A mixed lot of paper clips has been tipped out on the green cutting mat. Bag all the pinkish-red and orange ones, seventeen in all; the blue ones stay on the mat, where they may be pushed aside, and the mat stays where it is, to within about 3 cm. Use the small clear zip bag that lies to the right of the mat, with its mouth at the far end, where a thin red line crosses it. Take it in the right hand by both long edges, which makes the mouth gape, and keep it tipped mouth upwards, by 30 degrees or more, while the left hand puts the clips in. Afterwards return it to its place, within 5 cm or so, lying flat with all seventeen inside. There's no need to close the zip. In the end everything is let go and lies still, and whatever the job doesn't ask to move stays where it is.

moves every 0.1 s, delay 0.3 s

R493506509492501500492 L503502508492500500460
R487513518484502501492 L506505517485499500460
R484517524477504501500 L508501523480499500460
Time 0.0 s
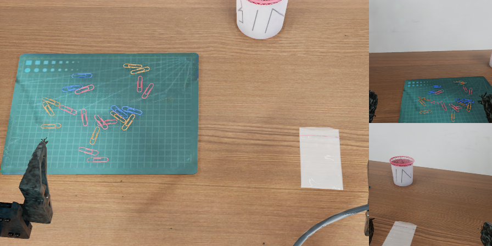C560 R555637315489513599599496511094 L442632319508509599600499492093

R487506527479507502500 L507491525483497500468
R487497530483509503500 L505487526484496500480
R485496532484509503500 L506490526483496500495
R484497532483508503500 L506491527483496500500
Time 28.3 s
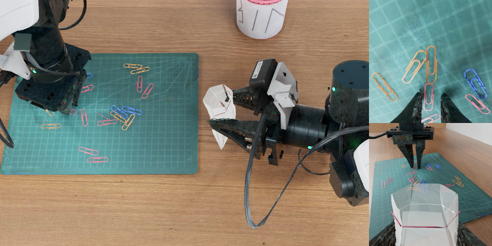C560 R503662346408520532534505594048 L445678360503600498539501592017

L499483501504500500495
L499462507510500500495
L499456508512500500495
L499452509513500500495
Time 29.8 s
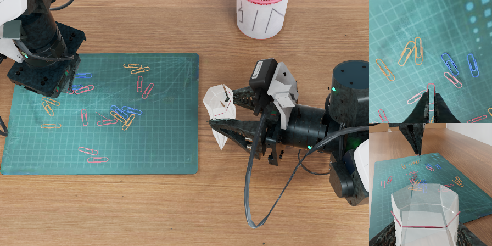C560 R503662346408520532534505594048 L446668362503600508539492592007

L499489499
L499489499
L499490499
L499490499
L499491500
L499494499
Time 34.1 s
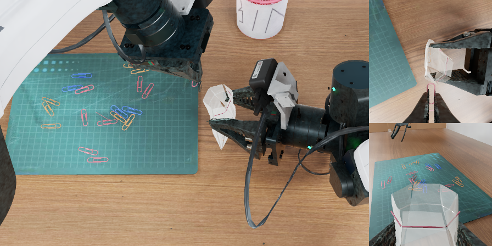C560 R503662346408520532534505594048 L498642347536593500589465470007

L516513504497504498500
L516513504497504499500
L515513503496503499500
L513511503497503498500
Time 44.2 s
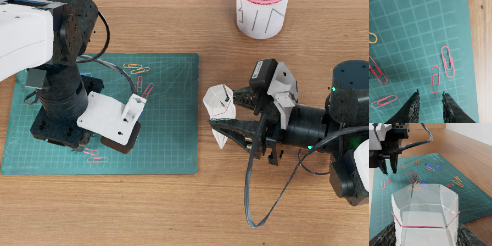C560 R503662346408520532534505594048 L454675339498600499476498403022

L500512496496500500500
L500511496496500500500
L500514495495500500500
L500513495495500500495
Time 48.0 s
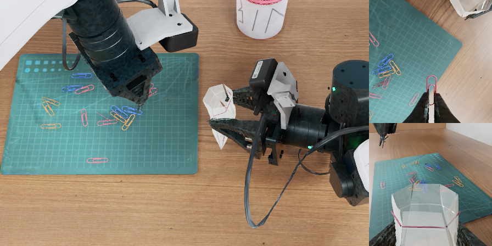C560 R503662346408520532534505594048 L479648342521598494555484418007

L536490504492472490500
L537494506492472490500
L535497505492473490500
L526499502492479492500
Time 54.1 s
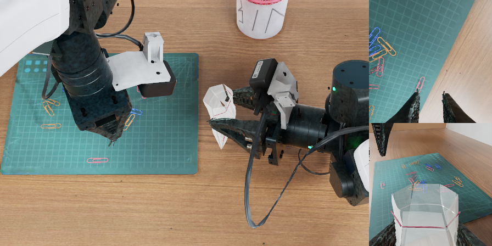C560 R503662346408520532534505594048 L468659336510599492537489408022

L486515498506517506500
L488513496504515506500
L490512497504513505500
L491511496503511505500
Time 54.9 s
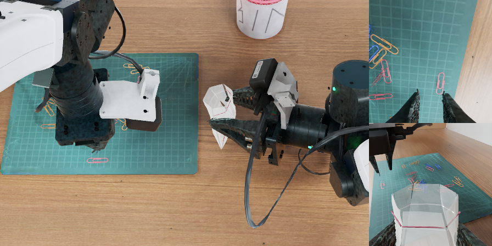C560 R503662346408520532534505594048 L462668337504600501510501401022

L494513492499507504500
L494511491498505504500
L494509491498504503500
L494508492498503503500
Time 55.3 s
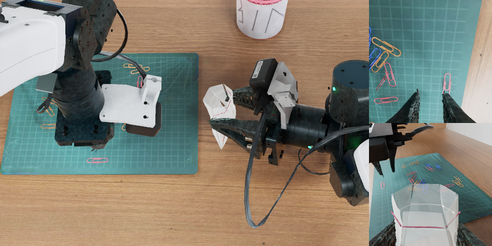C560 R503662346408520532534505594048 L462670338502600504504504400022

L494508492498502503500
L494507492498502503500
L494507492498502503500
L494507492498502503500
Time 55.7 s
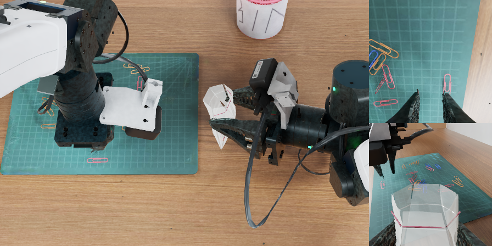C560 R503662346408520532534505594048 L462671338502600504501504400022

L494507492499501503500
L494507492499501503500
L495507492498501503500
L495506492498501502500
L495506492498501502500
L495506492498501502500
L495506492498501502500
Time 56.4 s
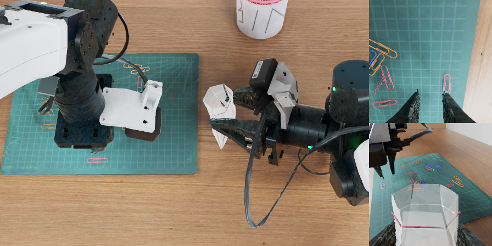C560 R503662346408520532534505594048 L462671338501600504501504400022

L495506493498501502500
L495505494
L496503496
L496503497
L496502497
L496502497
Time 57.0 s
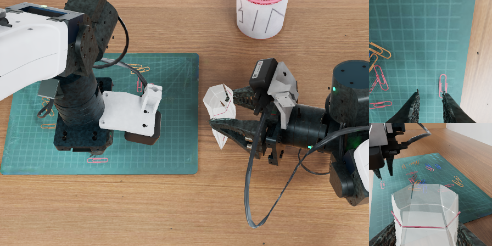C560 R503662346408520532534505594048 L461672336501600503500503400022

L497502497
L496502497
L496502497
L496502497
L496502497
L495505496498500503500
L494508496497499504500
L494511495496499504500
L496513494495499503500
L497514494494499503500
L497514493494499502500
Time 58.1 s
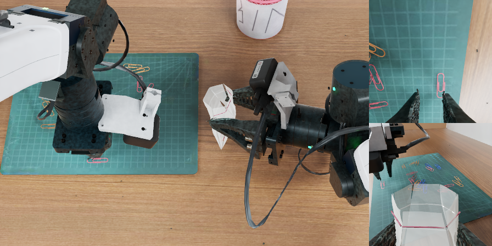C560 R503662346408520532534505594048 L460673336498600501500501400022

L498514495495499502500
L498512495496499501500
L498510496496499501495
L498509495496499501495
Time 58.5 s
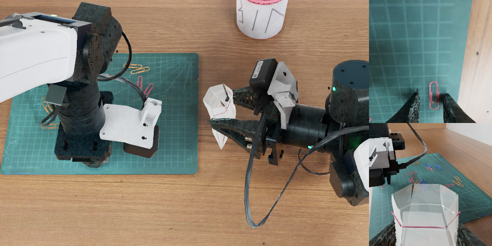C560 R503662346408520532534505594048 L459678334496600496500496400022

L498508495497499501494
L498507496497499501494
L499504497498499501494
L499501499500499501495
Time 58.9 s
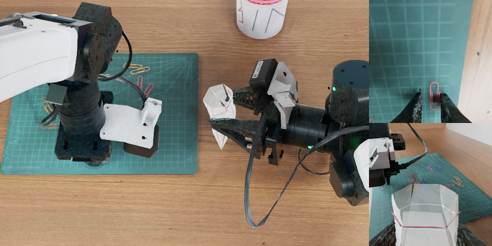C560 R503662346408520532534505594048 L459678334496600496500496400017

L501479507508499499495
L502458515515499497495
L510452516513491495495
L518453515508484493495
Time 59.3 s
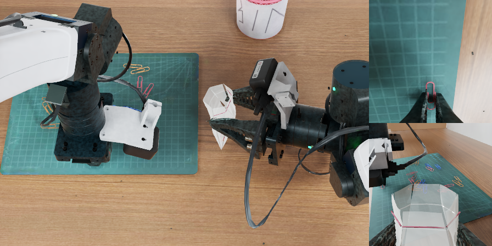C560 R503662346408520532534505594048 L459678333496600494500494400008

L525462514502478491495
L530466514500475489507
L532468514499473488500
L533472512497472488500
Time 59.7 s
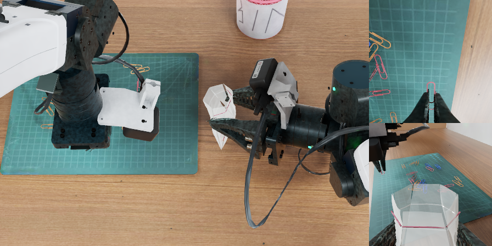C560 R503662346408520532534505594048 L461668336498600501507501400007

L533474511496472488500
L533474510495472488500
L533473510495472487500
L533473510495472487500
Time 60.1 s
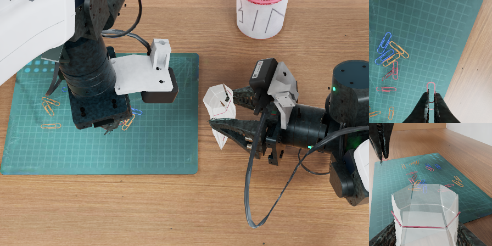C560 R503662346408520532534505594048 L469659339506600499531497405007

L534473509495472487500
L534472509494472488500
L534474509494472488500
L535476509494472488500
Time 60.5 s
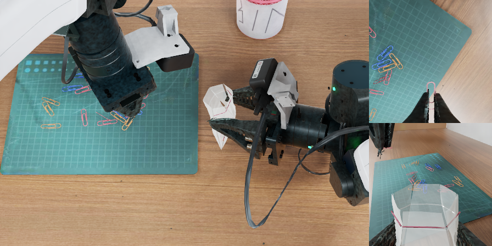C560 R503662346408520532534505594048 L477652341515599495553488416007

L536480508493472487500
L537483508493472487500
L538489509493473488500
L536492510493474488500
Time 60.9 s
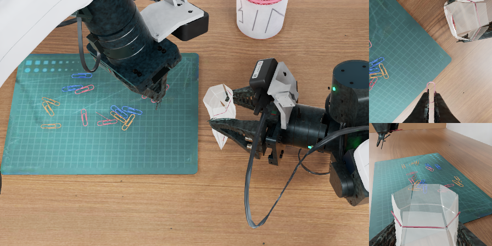C560 R503662346408520532534505594048 L486646343525597495571478433007

L528494507494480490500
L521498506494486494500
L517501505495491497500
L517503505496494498500
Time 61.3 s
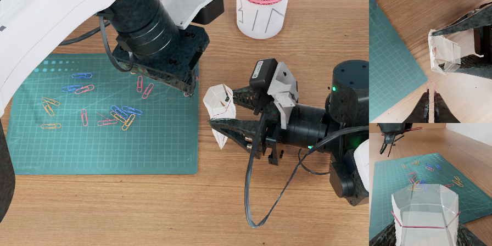C560 R503662346408520532534505594048 L496645345534594497583468454007

L515501505497496498500
L513498506499497498500
L512497506499498498500
L512498505499498499500
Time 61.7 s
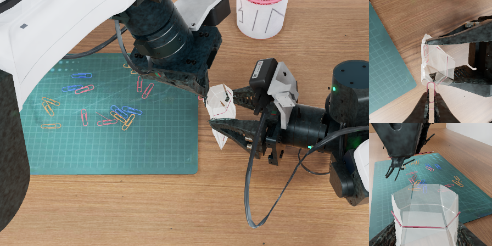C560 R503662346408520532534505594048 L500648345535593494586465463007

L512499505
L510498504
L508495504
L506493505
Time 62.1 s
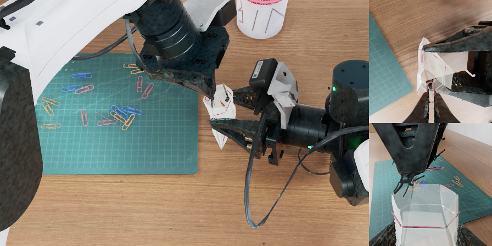C560 R503662346408520532534505594048 L502649346535593493587465465007

L506493505
L506493505
L506493505
L506493505
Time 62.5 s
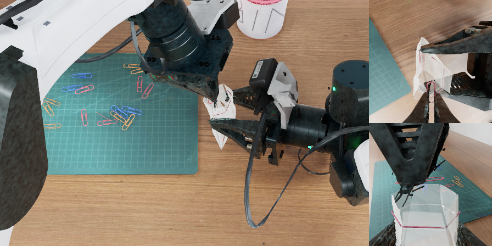C560 R503662346408520532534505594048 L502651346534594492587465466007

L506493505
L506493505
L505494504
L503496502
L502498501
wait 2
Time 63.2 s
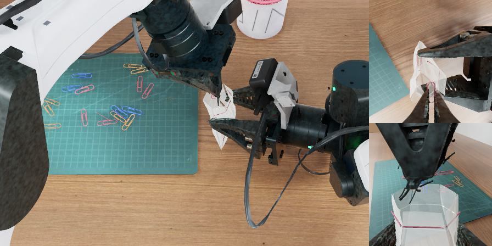C560 R503662346408520532534505594048 L504649347535593493587465466007

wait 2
L501507500498501500500
L501515500497501501500
L500516499497501501500
L500512498
L500506498499501500514
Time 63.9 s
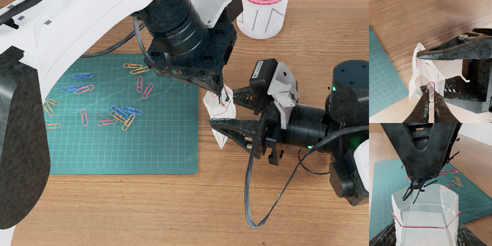C560 R503662346408520532534505594048 L504650347535593493587464466007

L499506497498501501507
L498506496
L499504497
L491487498499496503500
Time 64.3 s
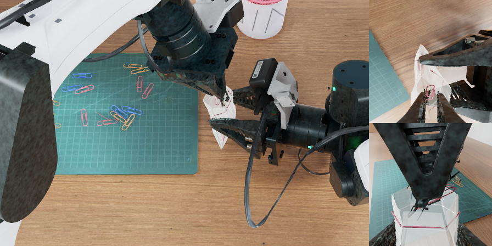C560 R503662346408520532534505594048 L504652348535593492587464467015

L483471499499491505500
L470472504501488507506
L459478509504486507506
L456483508504487507500
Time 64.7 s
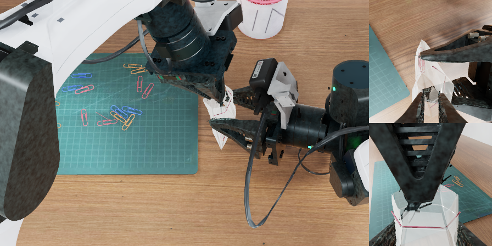C560 R503662346408520532534505594048 L503652346533594488588465469014

L450489505504488507500
L449497500503489508500
L447504498502489508500
L458501499502492507500
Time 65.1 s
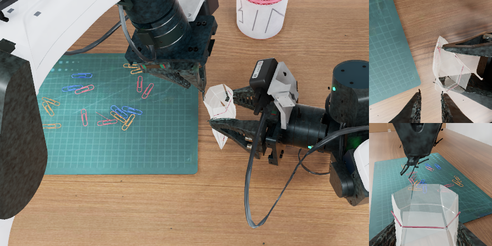C560 R503662346408520532534505594048 L497649349529595491593470478020

L458501499502492506500
L456503499503491506500
L449506498503490507500
L457502497502492507500
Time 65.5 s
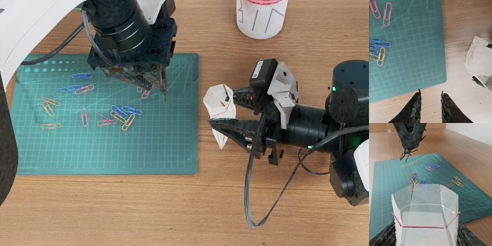C560 R503662346408520532534505594048 L484651350524597494596475487020

L458503497502492507500
L457505498503492507500
L451508497502491508500
L454514498502489509500
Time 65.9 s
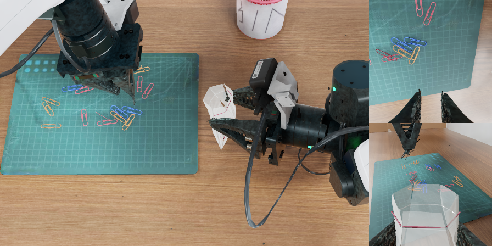C560 R503662346408520532534505594048 L472655352520598496598480497020

L462517499502490509500
L469517497501490509500
L477510495500492507500
L481512495499492507500
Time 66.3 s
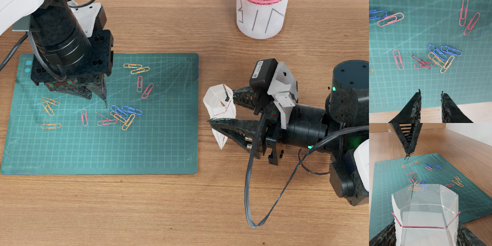C560 R503662346408520532534505594048 L461661354515599499599485506020

L485514496499493506500
L486517495498493506500
L488519493497494506500
L488520492496494505500
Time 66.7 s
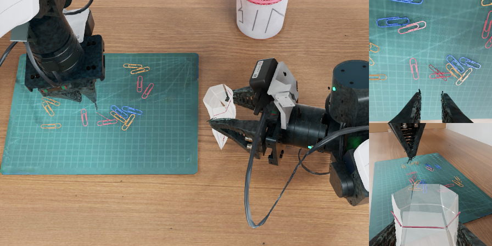C560 R503662346408520532534505594048 L457664355511599503599489512020

L489519492496495505500
L490517492497495505500
L490517492497495505500
L490516492497495505500
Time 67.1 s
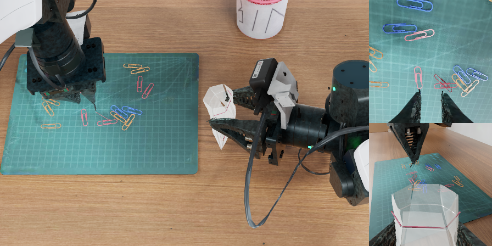C560 R503662346408520532534505594048 L456668357508600504598491517020

L490514491497496505500
L491511490496498504500
L491509490496499504500
L492508491497499503500
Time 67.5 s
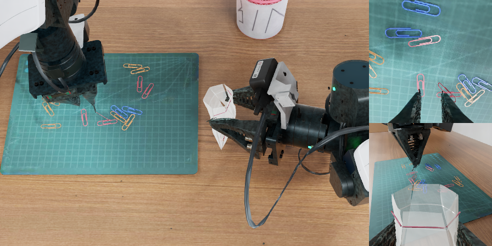C560 R503662346408520532534505594048 L455670357507600505598492520020

L492507491497499503500
L492507491497499503500
L492507491497499503500
L492507491497499503500
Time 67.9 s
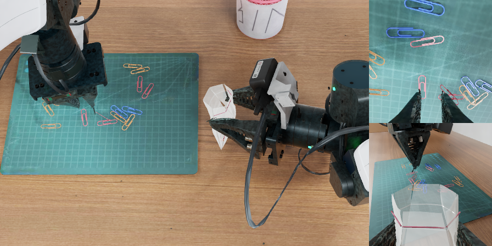C560 R503662346408520532534505594048 L455671357506600504598493521020

L492507491497499503500
L492507491497499503500
L493506492498499503500
L495504495
L497501498
L498500500
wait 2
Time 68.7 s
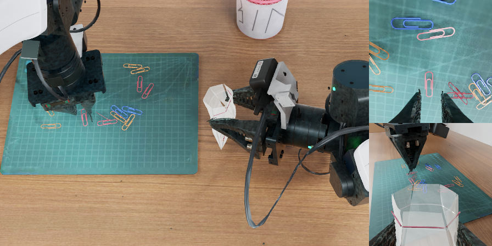C560 R503662346408520532534505594048 L454673355504600502598496521020

hold
hold
hold
hold
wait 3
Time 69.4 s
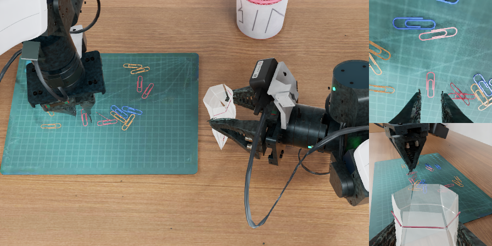C560 R503662346408520532534505594048 L453673355503600502598497522020

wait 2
L501503497498501500500
L501507494496503499500
L501511493495503499500
L501514492494502499500
L501517491493502500500
L501518491493502500500
L501517491493502499500
L501516492494502499500
L502511493495502499495
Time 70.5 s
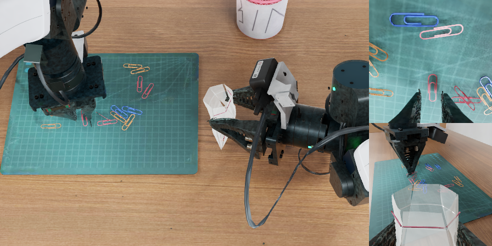C560 R503662346408520532534505594048 L453676354502600499598498521020

L502509494496502499495
L501508494496502499494
L500508495497502500494
L500505496498502500495
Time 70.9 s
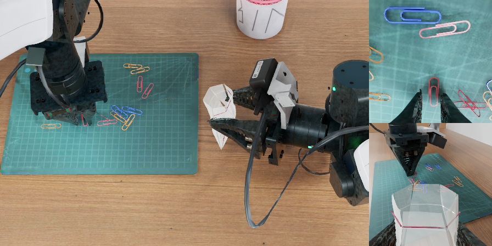C560 R503662346408520532534505594048 L453678353503600497598498521017

L499502496498502501495
L499481502505502501495
L499459509511502500495
L517448506512508496495
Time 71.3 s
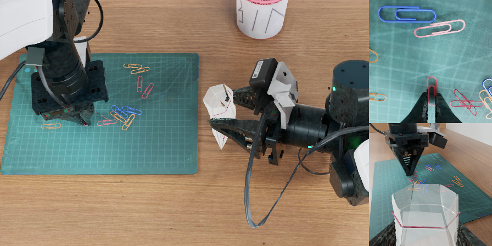C560 R503662346408520532534505594048 L454678353504600496598497521008

L535442504511515491495
L550447499508520488507
L560450499506523486500
L562448500507523484500
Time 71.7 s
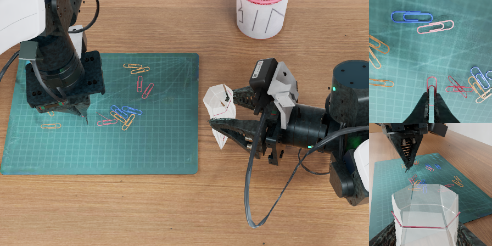C560 R503662346408520532534505594048 L455670354505600502598495519007

L562444501508523483500
L557447500508521483500
L554452499508520484500
L548459498507518485500
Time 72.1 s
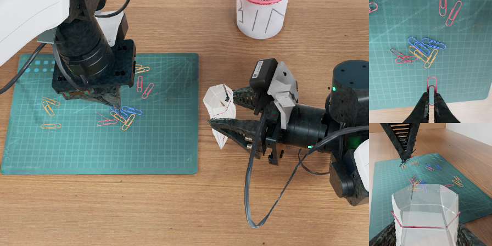C560 R503662346408520532534505594048 L471659350515599500599485499007

L547467497506518486500
L545474497505517486500
L542480496504516487500
L532485497503512490500
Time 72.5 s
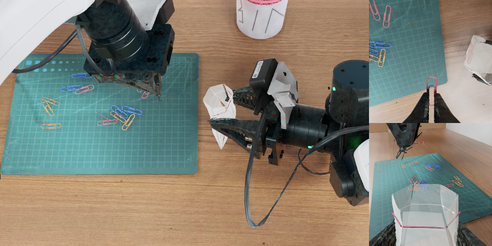C560 R503662346408520532534505594048 L485650349527596500595473482007

L527493499501509493500
L523499501499506496500
L522503502498505497500
L519504500498504497500
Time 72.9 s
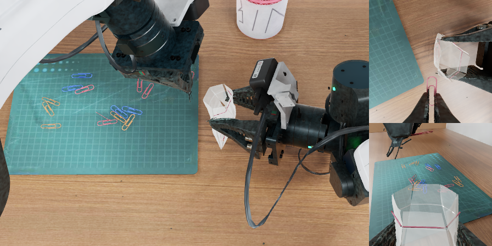C560 R503662346408520532534505594048 L495645346535594499589466470007

L516502500498503498500
L516500500498502498500
L516500501498502498500
L515501500498502498500
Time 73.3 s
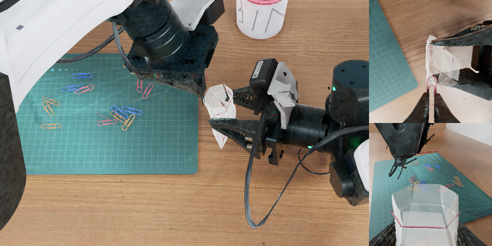C560 R503662346408520532534505594048 L498648346535594496588466467007

L513500501498501498500
L511498501
L510496501
L509495501500501497500
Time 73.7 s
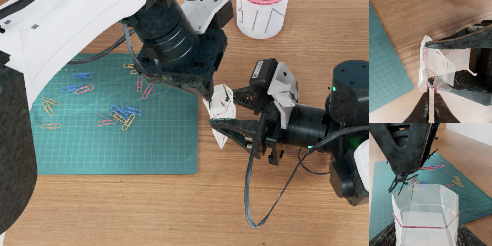C560 R503662346408520532534505594048 L501650345534594494588466467007

L508495501500502497500
L508496501500502497500
L508495501500502497500
L508495501500501497500
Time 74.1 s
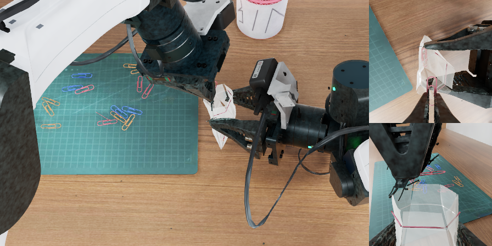C560 R503662346408520532534505594048 L501650345534594493588466468007

L508495501500502497500
L508495501500502497500
L508495501500501497500
L508496501500501497500
L508495501500502497500
L508496501500502497500
L508496501500502497500
L508495501500502497500
L508495501500501497500
L508495501500501497500
L508496501500502497500
L508496501500502497500
L508496501500502497500
L508495501500501497500
L508496501500501497500
L508496501500502497500
L508496501500502497500
L508495501500502497500
L509503502499502496500
L510510503499502496500
L509511502498502496500
L507511498496502497500
L505510496496502498514
L505508496497502498507
L505505496497502498500
L505504497497502498500
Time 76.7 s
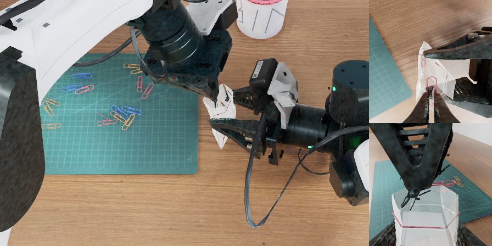C560 R503662346408520532534505594048 L503652347535593494588465467009

L502491498497495499500
L499479498496487501500
L491473502496480502506
L486466509499477502506
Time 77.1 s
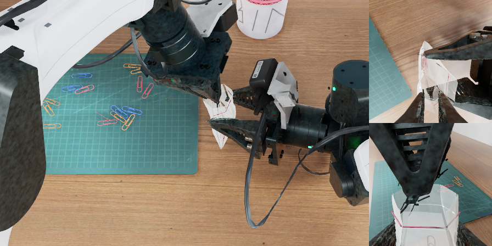C560 R503662346408520532534505594048 L503652347535593494588465467014

L475470513501475502500
L466474515503474502500
L458483515503473503500
L455494510501474504500
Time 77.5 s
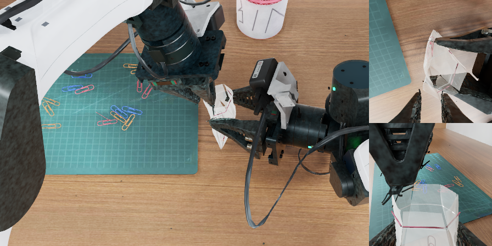C560 R503662346408520532534505594048 L499651345530595491594469486019

L469497505500482503500
L469500504499482503500
L466500506500481503500
L471497505501484502500
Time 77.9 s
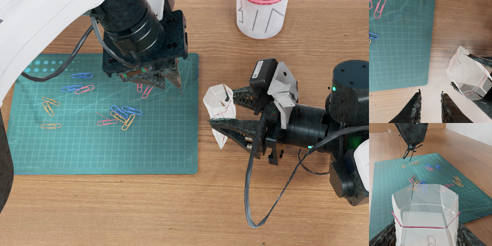C560 R503662346408520532534505594048 L487649350527596499596473511019

L468497506501483503500
L466498505501481503500
L472496504501485502500
L468498505501483503500
